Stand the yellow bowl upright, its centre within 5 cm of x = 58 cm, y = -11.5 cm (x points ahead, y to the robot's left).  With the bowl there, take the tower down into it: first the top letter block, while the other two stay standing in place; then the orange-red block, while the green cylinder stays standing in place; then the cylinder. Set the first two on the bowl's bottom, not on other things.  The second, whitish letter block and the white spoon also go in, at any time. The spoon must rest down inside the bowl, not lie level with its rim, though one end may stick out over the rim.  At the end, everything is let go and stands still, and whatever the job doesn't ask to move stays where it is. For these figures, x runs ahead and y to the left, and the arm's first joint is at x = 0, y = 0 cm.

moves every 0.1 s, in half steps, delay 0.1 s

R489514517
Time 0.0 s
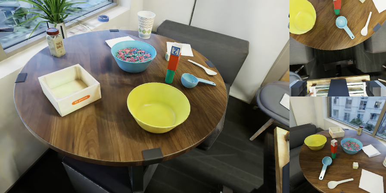C543 R583532351502600497553501585078e679444293

R476526536
R458550565500492500500
R447560580500486500500
R442566589500480500477
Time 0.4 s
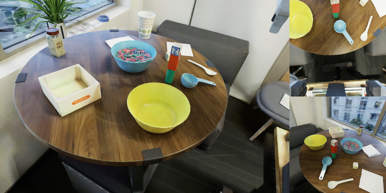C543 R578539359501600497550502586078e669440300

R439564590500476500477
R437562589500472500489
R441564586500468500509
R442564585499466502500
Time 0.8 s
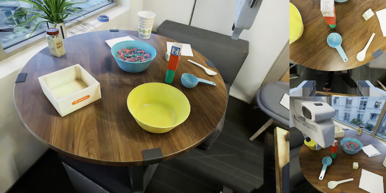C543 R566553378502600498533501595054e645439317

R442564585501466503500
R442564585499466502500
R442564585500466500500
R441564586499468502500
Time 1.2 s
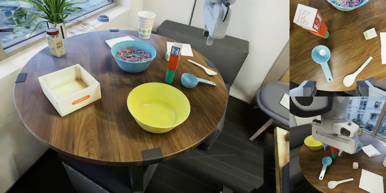C543 R555566395501600499507501600052e625446330

R442566585499468502500
R442570583499470502500
R442572585500474500500
R446566573499480502500
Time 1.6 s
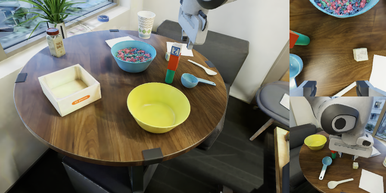C543 R543580412501600500484500599052e610459344

R454562564500484500500
R471546542500490500500
R479538526
R492520510
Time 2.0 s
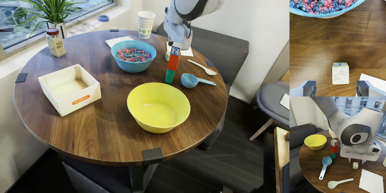C543 R535592423500600500475500597052e602473353

R496506505
hold
hold
hold
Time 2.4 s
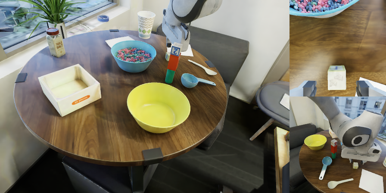C543 R534593424500600500475500597052e601475354

hold
R502518501498498499500
R502534501
R500538504500498500495
R496528505501500503495
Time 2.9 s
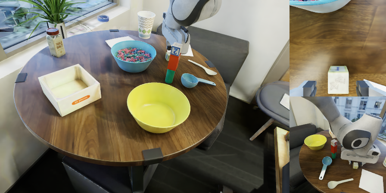C543 R535598424501600499474501596051e601477355

R497510501499500502493
R497504501500500500493
R499502502500500500493
R498502499500500500493
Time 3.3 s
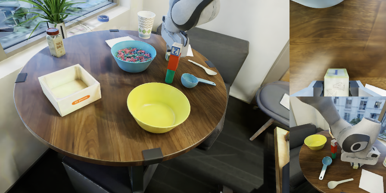C543 R535600424500600499473501596034e600479356

R500502500500500500493
R500502500500500500493
R500502500500500500493
R500502500500500500495
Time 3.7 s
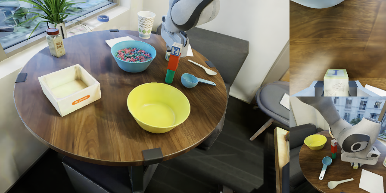C543 R535600424500600499473501596028e600479356

R500478500500500500495
R498456499500500500506
R499410491500502500500
R500384483
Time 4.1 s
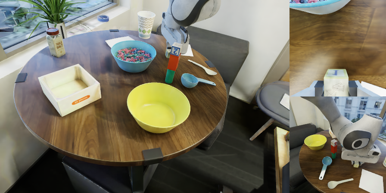C543 R534594424500600499474501596028e602475355

R497372464501506498500
R491378451501508498500
R483396427501510498500
R481408411500510500500
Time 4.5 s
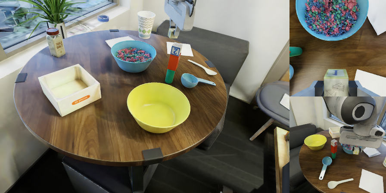C543 R532569417500600499478501598028e608462345

R478436391501510498500
R473454380501512498500
R469484374503514499500
R469496374502514501500
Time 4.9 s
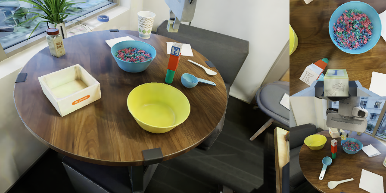C543 R526557394501600499486501599028e613452334

R473512376502512501500
R470518377502512501500
R469530381502512501500
R470542383500510500500
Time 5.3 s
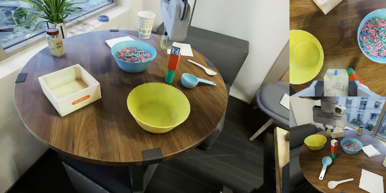C543 R519559367500600499496501600028e613450326

R473566397500510500500
R473582408502510501500
R483592440502508501500
R488590459
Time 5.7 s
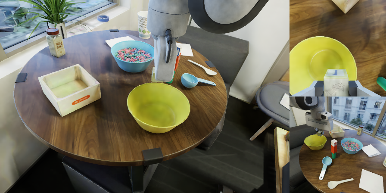C543 R513574346501600499503501600028e606454322

R496568488
R495552496502502501500
R496520499
hold
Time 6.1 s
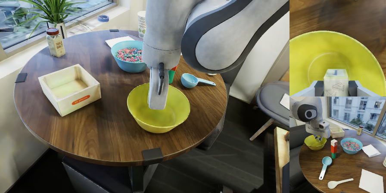C543 R512588342500600499504501600028e599460323

R499494502
R502494501
hold
hold
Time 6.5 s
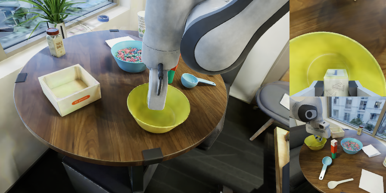C543 R512588342500600500505500600028e598460323

hold
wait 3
R498520499
R496540500
R494552500
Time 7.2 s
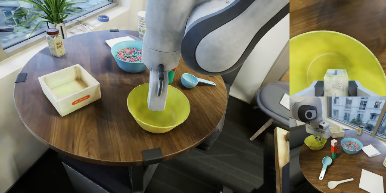C543 R512588342500600500505500600028e598460323

R491546501
R494526500
R496516500
R497510501500500500514
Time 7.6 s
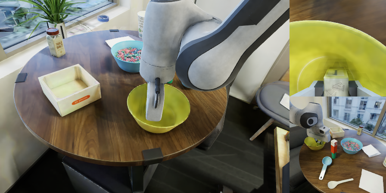C543 R512597342500600500504500600028e593466324

R497506501500500500512
R497504501500500500509
hold
hold
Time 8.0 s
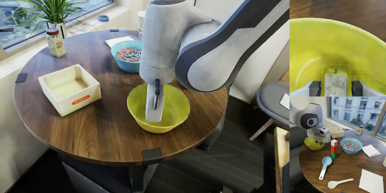C543 R512598342500600500505500600039e593466324

hold
hold
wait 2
R501474503
R503448503
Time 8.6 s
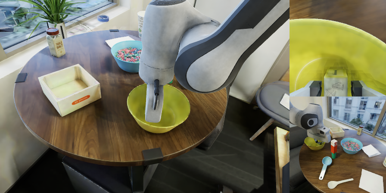C543 R511598342500600500505500600039e594465324

R514406518498506499500
R524390531497510497500
R536394557498514495496
R544406570496518494500
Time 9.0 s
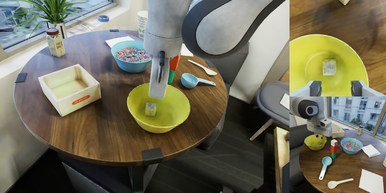C543 R514580348501600499510501600038e603457324

R551426584496522494494
R555436592494522493500
R558452595495524492500
R556460599495526492500
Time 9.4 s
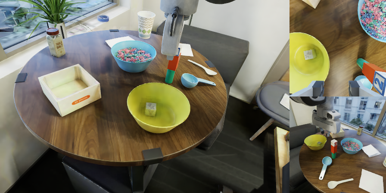C543 R524564366505600496526502596032e613450326

R557468601495528492500
R556472599495528492500
R558484600495528492500
R558492600495530492500
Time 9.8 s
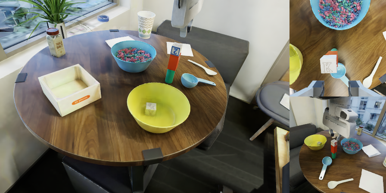C543 R537558388510599492546502589031e616450331

R561514598492528493500
R561524597492528493500
R561556581494526493500
R558576567496524494500
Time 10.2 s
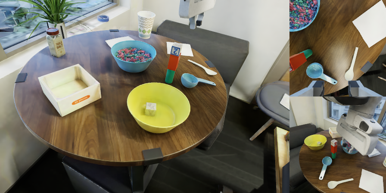C543 R550562409513598486564502577031e615454339

R548602536496522494500
R541612520498520495500
R530606501497516497500
R520594493498512499500
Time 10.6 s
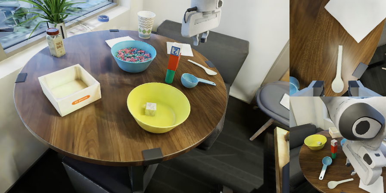C543 R561583417516597481575500566031e610462348

R511566489498508499500
R506548490
R503522493
R500504496
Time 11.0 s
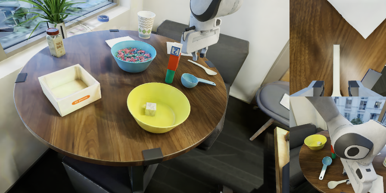C543 R564596415516597480578500562031e606468351

R498496499
R499496497
hold
hold
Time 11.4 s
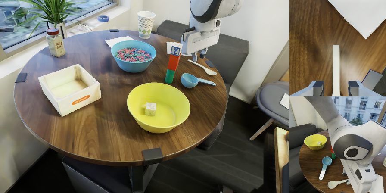C543 R564596416516597480578500562031e606468352

R502516494
R505536493
R504540495500502500495
R503532499500502500495
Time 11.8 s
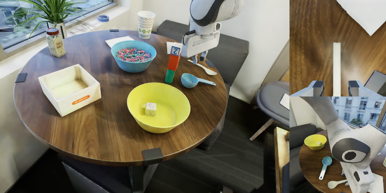C543 R564601414516597479579500562030e605469352

R499510502500500500493
R497504501500500500493
R497504501500500500493
R499502502500500500495
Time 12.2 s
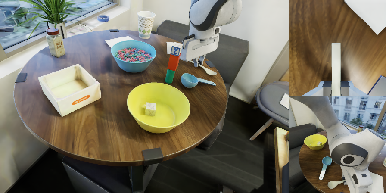C543 R565603414516597479579500562013e604471353

R499502502500500500494
R500502500500500500495
R500502500500500500495
R500502500500500500495
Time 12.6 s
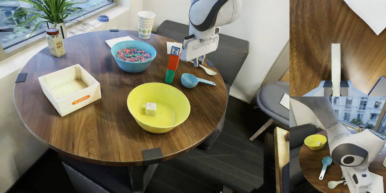C543 R565603414516597479579500562009e604471353

R498478499500500500506
R498454499
R495408492503500503500
R493384484507500505500
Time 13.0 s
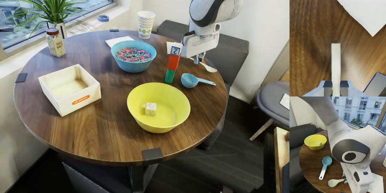C543 R564597414515597479579501562009e606468351

R481376465512502507500
R471382454516502508500
R454402435519502512500
R446418423520502514500
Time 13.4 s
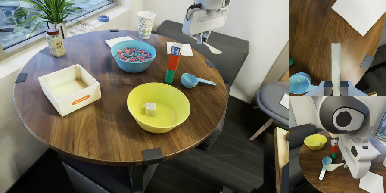C543 R557573408508599488579501561009e616454339

R436448411520502514500
R430466404522502515500
R426488403524502516500
R424498402526502516500
